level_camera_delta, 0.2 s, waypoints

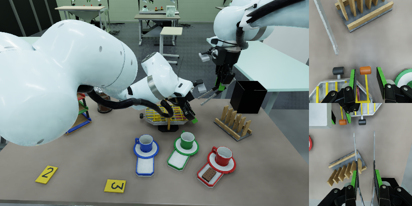R 293 374 685, -5 100 1, -5 -1 100, 37. L 178 498 616, 57 82 2, 4 0 -100, 43. Camera 563, 0 57 83, 100 -1 0

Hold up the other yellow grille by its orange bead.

R500500500500500500499 L510511502500500499497
